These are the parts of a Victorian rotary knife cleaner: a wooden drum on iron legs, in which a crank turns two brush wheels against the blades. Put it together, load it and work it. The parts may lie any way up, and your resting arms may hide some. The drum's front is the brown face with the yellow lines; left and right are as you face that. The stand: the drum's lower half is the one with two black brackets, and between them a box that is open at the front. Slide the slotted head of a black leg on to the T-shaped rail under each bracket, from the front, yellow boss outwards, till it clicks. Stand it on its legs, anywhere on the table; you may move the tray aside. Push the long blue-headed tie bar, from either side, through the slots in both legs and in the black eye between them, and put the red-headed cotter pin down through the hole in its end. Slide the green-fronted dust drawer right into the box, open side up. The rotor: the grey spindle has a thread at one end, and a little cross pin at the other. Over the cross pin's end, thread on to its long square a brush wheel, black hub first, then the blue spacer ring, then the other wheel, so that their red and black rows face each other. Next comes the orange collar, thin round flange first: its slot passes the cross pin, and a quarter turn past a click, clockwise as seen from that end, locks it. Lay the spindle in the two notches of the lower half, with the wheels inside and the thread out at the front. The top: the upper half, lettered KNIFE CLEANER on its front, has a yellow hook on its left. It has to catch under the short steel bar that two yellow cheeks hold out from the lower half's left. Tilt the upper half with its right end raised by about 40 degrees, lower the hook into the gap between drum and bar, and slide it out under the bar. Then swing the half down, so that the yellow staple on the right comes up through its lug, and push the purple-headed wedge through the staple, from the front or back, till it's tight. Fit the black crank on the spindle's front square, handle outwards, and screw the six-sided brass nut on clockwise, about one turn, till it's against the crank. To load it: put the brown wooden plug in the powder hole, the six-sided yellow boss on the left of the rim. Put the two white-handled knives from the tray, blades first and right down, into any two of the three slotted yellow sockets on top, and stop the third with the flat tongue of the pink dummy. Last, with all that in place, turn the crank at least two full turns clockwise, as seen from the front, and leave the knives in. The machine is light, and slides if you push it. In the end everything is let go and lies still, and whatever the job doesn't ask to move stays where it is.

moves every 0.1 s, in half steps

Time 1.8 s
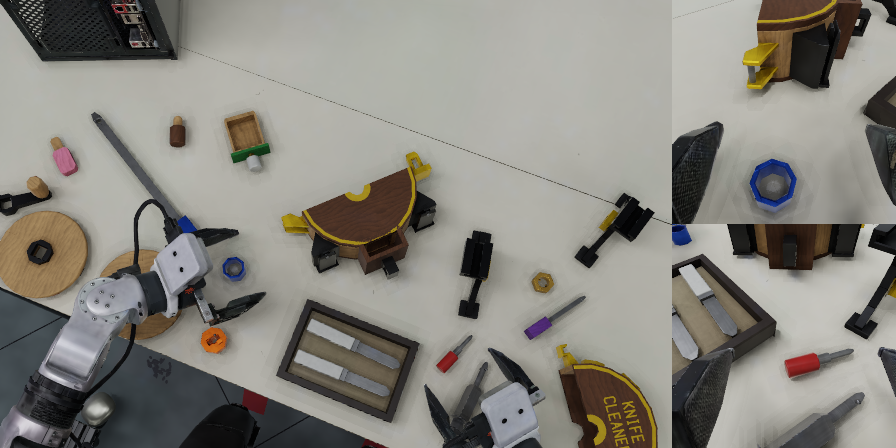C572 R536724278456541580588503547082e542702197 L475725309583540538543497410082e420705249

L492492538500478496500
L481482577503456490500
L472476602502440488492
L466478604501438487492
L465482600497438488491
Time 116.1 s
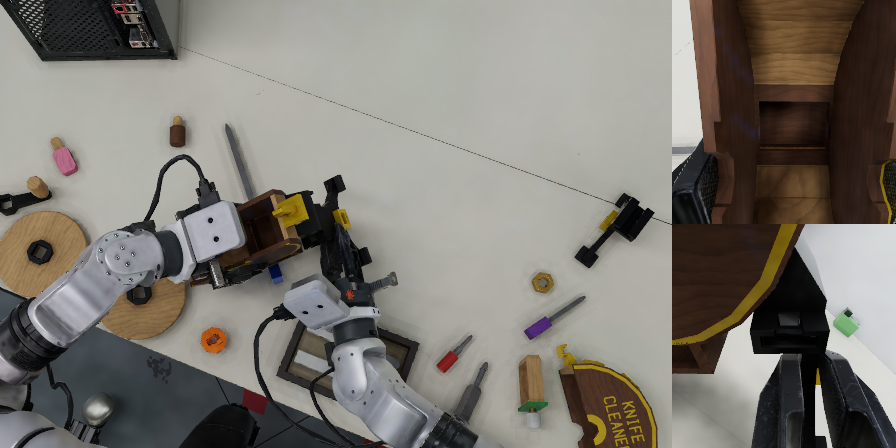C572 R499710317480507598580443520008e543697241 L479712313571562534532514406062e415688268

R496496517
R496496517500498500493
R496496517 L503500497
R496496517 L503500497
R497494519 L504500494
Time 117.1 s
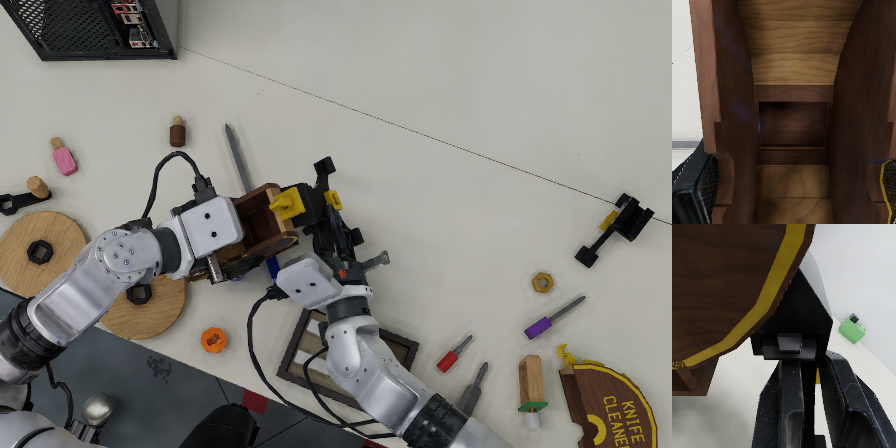C572 R497709322479508597579443522008e540697245 L478712315569562537535516408062e415688268

R504492509 L511500485495508498490
R503492507 L511500485495508498490
R505492507 L510500483495508498490
R505492507 L510500483495508498490
R505492507 L512500482495508498490
R505492507 L512500482495508498490
R505492507 L510500483495508498490
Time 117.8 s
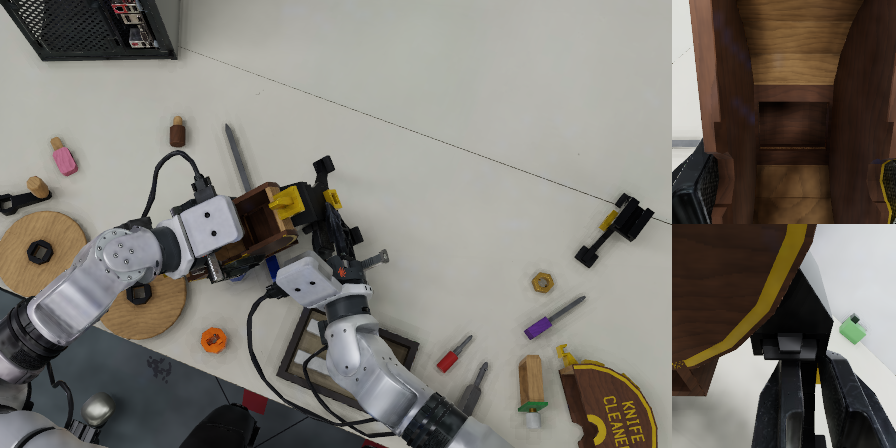C572 R497709323478508597579443522008e540697245 L478712315569563537535516408062e415688268

R510494487504506500493 L512500482497510497490
R518496469507510501493 L510500483497508497490
R513496473504508500514 L509500485497508497490
R506494487504502499511 L504502494
R501498497501500497507 L500500504
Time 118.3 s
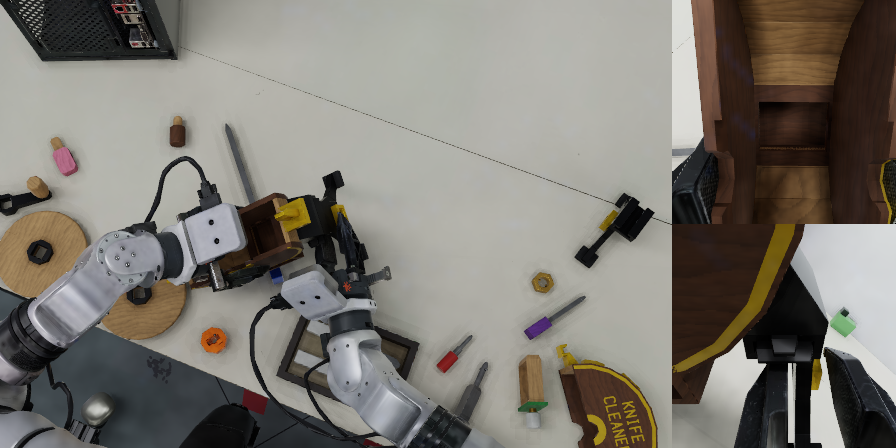C572 R499709319483506598581444517018e541698243 L479712312572562531530513406062e415688268

R497498497 L499500507
R497498497 L499500507
R497498497 L498500505
R500498483 L498500505
R503498469
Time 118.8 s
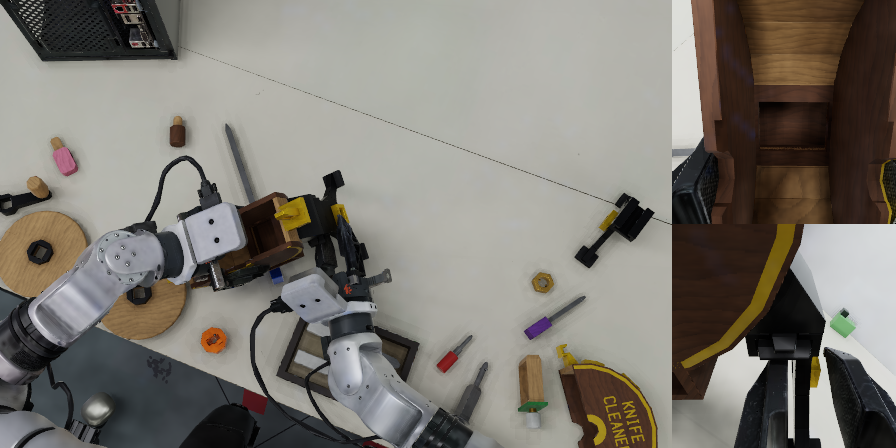C572 R499708317482506598581444518018e542698242 L479712312572562531530512406062e415688268

R506498461
R507502458
R509504458
R509504458
R506504472
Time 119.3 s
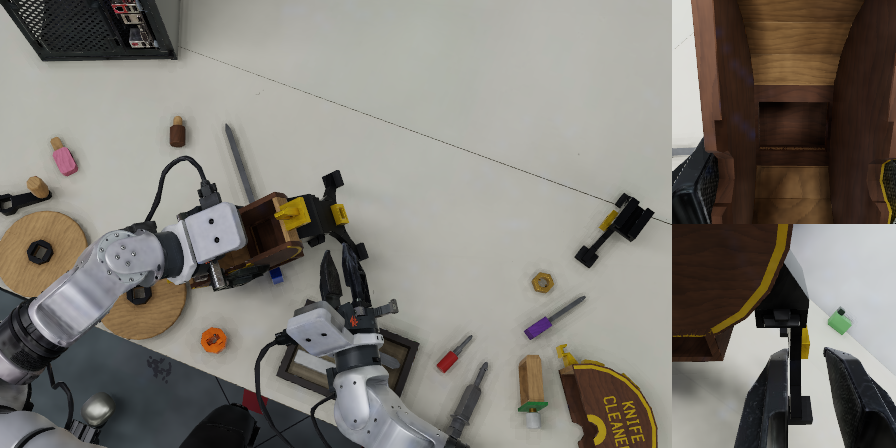C572 R501707309482505598581444518018e546698237 L479712312571562531530513406062e415688268

R501504487
R503506497
R504508499
R504508499
R504508499
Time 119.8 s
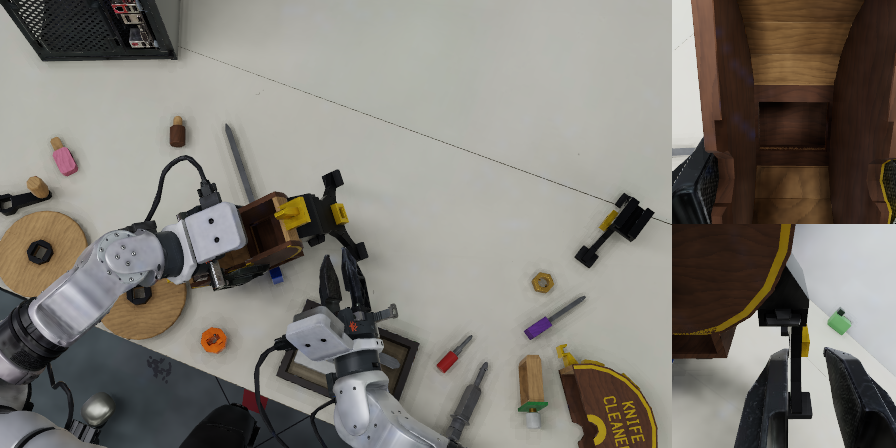C572 R500707308482505598581444518018e546698236 L479712312571562532531513406062e415688268

R504508499
R504506499
R502504499
hold
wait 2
R555506502499518513500
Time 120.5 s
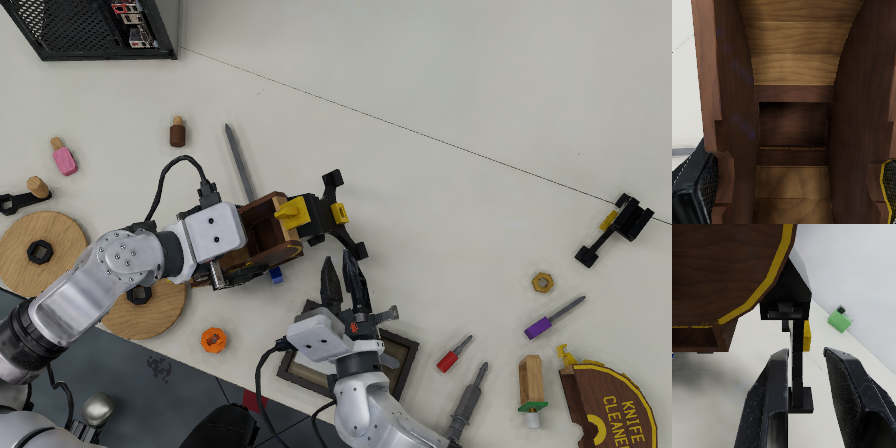C572 R502709308483506598581444517018e547698235 L479712312571562532531513406062e415688268

R607514502495538526500
R640510506495550536506
R643504507497550540506
R645504506499552539506
R645506506499552539500e501506470
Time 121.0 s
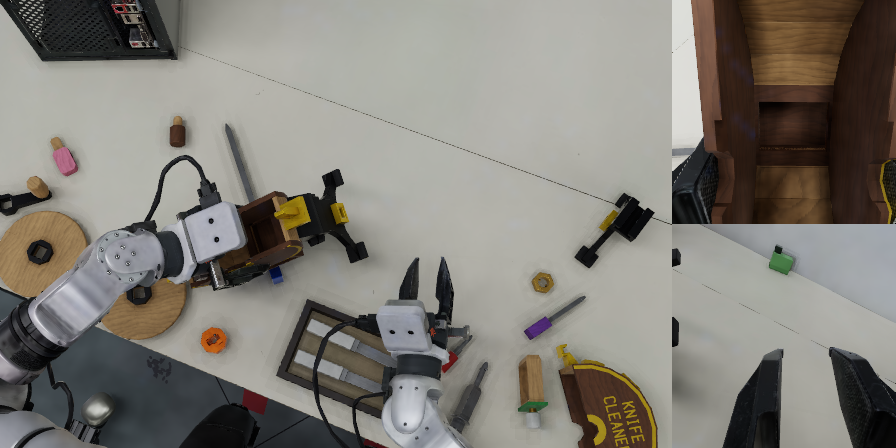C572 R531713308518510598593465487025e550699226 L479712312571562532531513406062e415688268

R647506506499554539505e498508479
R650506504497554540500
R647508507497552542500
R649516507497552542500
R637516508499546535500
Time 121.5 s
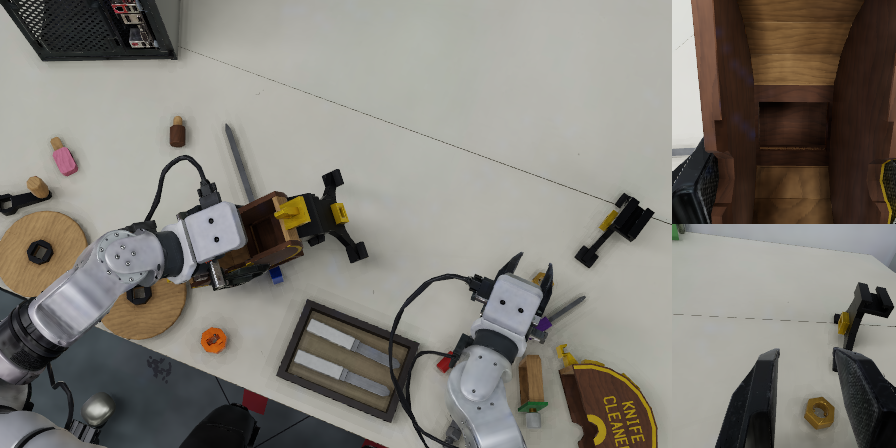C572 R563716309550523583587488451029e550699225 L479712312571562532531513406062e415688268

R620514510500540532500
R594516514499530524500
R576518517501522519500
R553520520500512511500
R539520523502506506500
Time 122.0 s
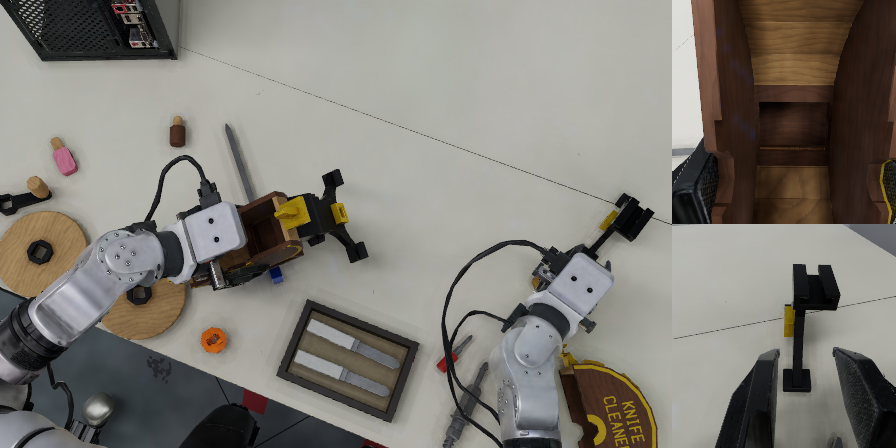C572 R580721312560532573577499437029e549698232 L479712312571562532531513406062e415688268

R522510517
R512500508
R505490507
R501488508
R500488506
